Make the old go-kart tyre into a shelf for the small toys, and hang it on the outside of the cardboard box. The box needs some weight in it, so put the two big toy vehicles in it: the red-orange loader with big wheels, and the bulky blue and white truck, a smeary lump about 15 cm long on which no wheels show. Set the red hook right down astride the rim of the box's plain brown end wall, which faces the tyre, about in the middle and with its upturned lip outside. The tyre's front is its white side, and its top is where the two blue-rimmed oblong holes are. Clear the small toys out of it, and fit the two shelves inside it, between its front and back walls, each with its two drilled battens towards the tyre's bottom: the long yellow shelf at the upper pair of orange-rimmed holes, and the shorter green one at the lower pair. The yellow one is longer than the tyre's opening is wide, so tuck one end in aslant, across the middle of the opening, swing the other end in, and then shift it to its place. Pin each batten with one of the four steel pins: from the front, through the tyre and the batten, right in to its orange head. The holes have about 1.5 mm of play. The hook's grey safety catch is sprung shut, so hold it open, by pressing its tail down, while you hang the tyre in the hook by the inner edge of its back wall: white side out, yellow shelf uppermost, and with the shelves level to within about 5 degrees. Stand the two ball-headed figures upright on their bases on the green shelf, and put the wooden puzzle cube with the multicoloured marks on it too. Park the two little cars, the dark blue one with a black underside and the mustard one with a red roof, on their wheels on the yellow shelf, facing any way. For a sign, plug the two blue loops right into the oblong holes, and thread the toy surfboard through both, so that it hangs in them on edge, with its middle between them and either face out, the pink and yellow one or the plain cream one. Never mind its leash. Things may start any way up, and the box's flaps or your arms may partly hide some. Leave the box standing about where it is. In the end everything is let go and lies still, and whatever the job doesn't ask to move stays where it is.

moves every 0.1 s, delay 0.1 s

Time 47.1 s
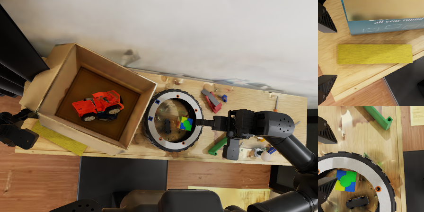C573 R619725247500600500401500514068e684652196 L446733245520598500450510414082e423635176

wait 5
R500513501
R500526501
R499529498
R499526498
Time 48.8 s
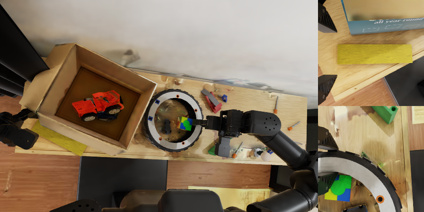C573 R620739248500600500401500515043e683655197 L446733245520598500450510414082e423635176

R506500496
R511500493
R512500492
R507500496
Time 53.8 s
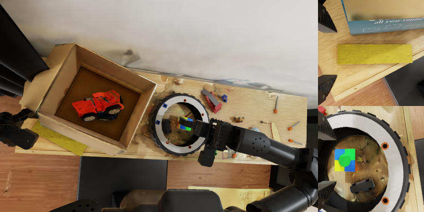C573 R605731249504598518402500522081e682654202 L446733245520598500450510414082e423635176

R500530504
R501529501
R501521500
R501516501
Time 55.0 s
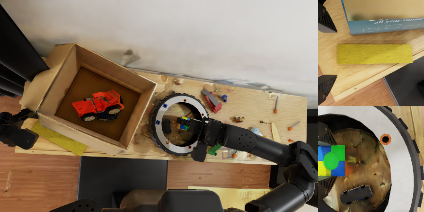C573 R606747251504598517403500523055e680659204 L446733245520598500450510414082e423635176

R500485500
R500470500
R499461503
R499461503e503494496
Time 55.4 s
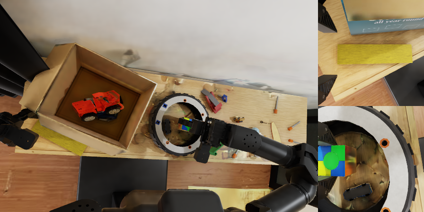C573 R606740250504599516403500523055e681657203 L446733245520598500450510414082e423635176

R499476503e501499497
R499492503
hold
hold
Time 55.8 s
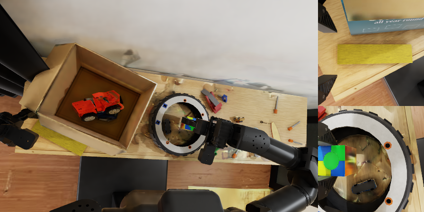C573 R606732251504598517403500523055e681656202 L446733245520598500450510414082e423635176

hold
R500492500
R501485500500499500490
R502474501501498500490
R502468501501498500490
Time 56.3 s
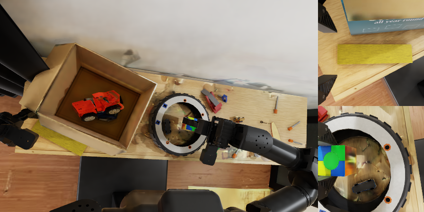C573 R606728250504599516402500522055e682655201 L446733245520598500450510414082e423635176

R510459502501496500490
R517453501501495500490
R538464502502495500490
R553478499502494500490
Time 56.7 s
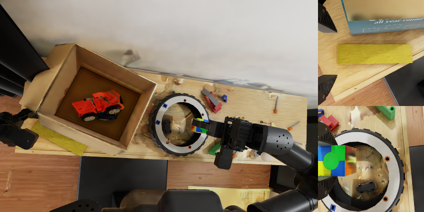C573 R612713249503599516401500515055e684650196 L446733245520598500450510414082e423635176

R563491496501496500490
R564496495500495500490
R560508495500495500490
R554517496500496501490
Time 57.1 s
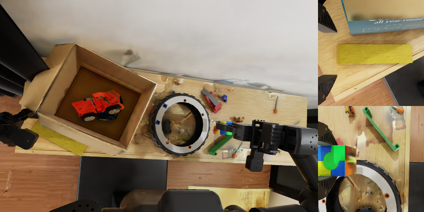C573 R636710247501599517400501505055e688650180 L446733245520598500450510414082e423635176

R537533495499496501490
R523543496499497500490
R511548495499497500490
R505548497499498500490
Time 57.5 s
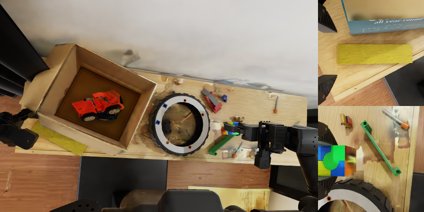C573 R649721246500598517400500499055e688651174 L446733245520598500450510414082e423635176

R501545497
R499541497
R498530497
R498519497
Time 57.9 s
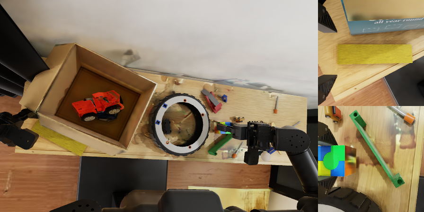C573 R651741246499599517400500498055e688653175 L446733245520598500450510414082e423635176

R498512498
R499509499
R499506499
R499504500
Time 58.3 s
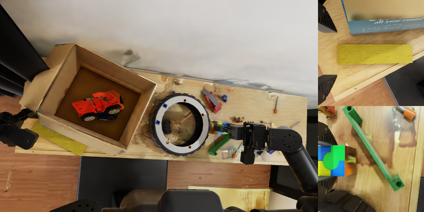C573 R651745245499599517400500497055e688653175 L446733245520598500450510414082e423635176

R499503500
R499502500
hold
hold
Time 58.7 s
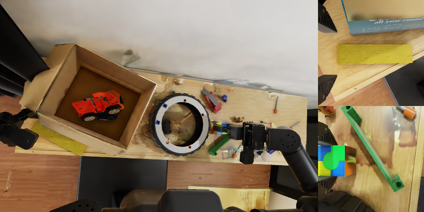C573 R651746245499599516400500497055e688654175 L446733245520598500450510414082e423635176

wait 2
R499500500500500500520
R500500500500500500520
R500500500500499500518
R500500500500499500508
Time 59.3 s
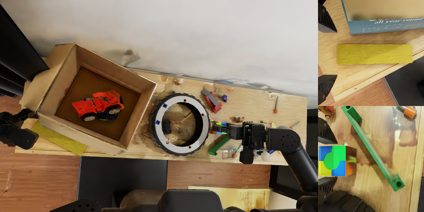C573 R651746246499599517400500497067e688654175 L446733245520598500450510414082e423635176

hold
hold
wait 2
R500492499
R500484498
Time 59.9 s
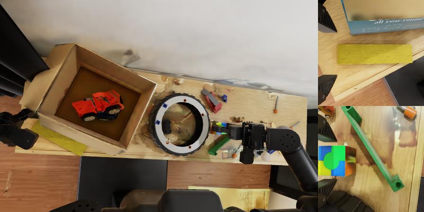C573 R651746245499599516400500496074e688653175 L446733245520598500450510414082e423635176

R500472497
R500463496
R501458497
R501456496
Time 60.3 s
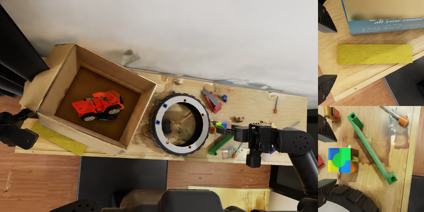C573 R650736243499599516400500496074e688653173 L446733245520598500450510414082e423635176

R501474499
R501492501
hold
hold
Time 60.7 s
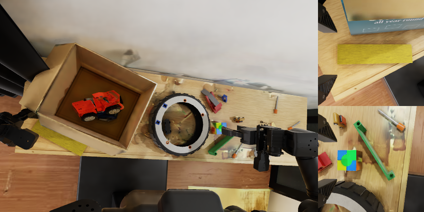C573 R651725243499599517400500496074e688652171 L446733245520598500450510414082e423635176

R498500500500496500524
R497500500501492501524
R495499502503487503518
R494498502503483503507
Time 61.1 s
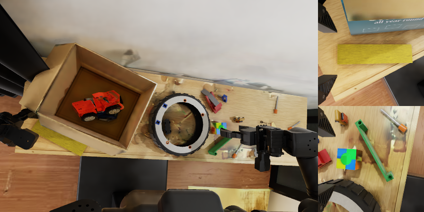C573 R649726242496598517401498488094e688652172 L446733245520598500450510414082e423635176

R484498503504478504500
R473498504505473505500
R461497504505471505500
R454497505506471504500
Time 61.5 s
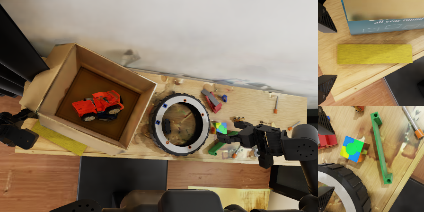C573 R641726243482597519411493455098e688651176 L446733245520598500450510414082e423635176

R450498504506471504500
R448499502505472505500
R448500502505472505500
R448501501504472505500
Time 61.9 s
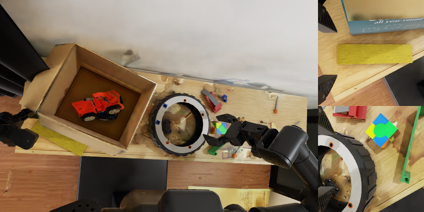C573 R621725245468593516437492423098e687649184 L446733245520598500450510414082e423635176

R450503500504471505500
R452504499504471505500
R461511497504472505500e493514521
R469516497503472505500e495518516
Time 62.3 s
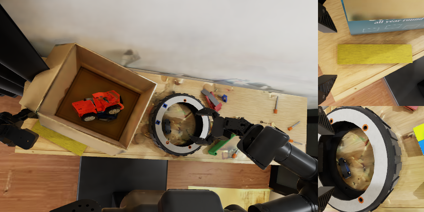C573 R601725247457590508474496403098e685650194 L446733245520598500450510414082e423635176

R480520494501477504500
R490520495501482503500
R496515497501488502500
R497511497500492502500
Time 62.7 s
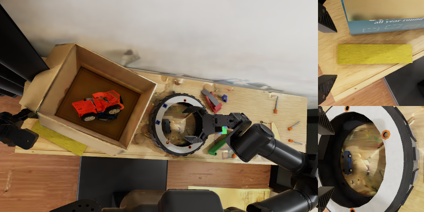C573 R594732246451587497506500400098e683655197 L446733245520598500450510414082e423635176

R498507498500495501500
R499505498
R499502498
hold
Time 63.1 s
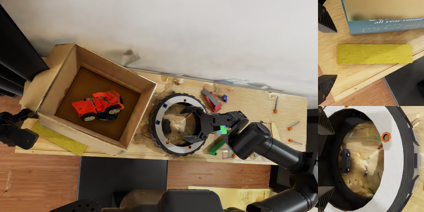C573 R594734246451587494512500401098e683656198 L446733245520598500450510414082e423635176

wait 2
R493514498
R486527496
R489521494
R490521495
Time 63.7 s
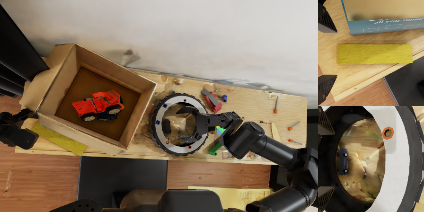C573 R590740245450587494512500401098e682658201 L446733245520598500450510414082e423635176

R487527498
R488526494
R491519495
R493515498
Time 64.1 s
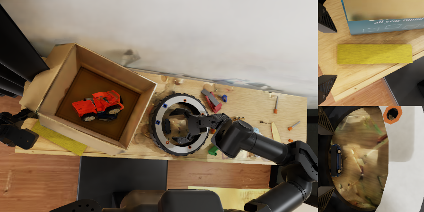C573 R586748244450587494512500401098e679661205 L446733245520598500450510414082e423635176

R494513498
R497508499500501500460
R499503500500501500460
R500501499500500500460
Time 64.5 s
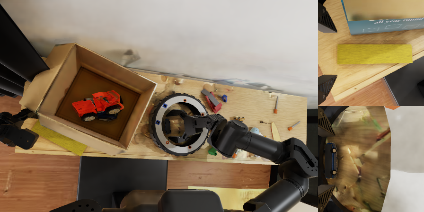C573 R584753244450587495511500401083e678664207 L446733245520598500450510414082e423635176

R500500499500500500460
R500500499500500500460
R500500500499500500460
R500500500499500500460
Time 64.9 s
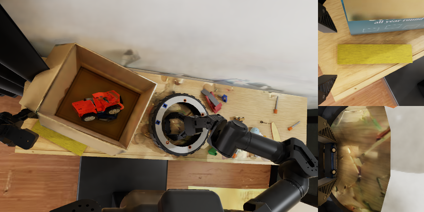C573 R584753244450587495511500401070e678663207 L446733245520598500450510414082e423635176

R500485500
R500470500
R499461503
R499461503
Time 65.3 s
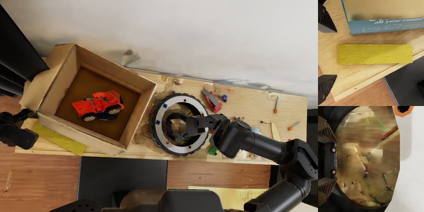C573 R584746243451587493511498401070e679661206 L446733245520598500450510414082e423635176

R499476503
R500491503e501501497
Re501504497
hold
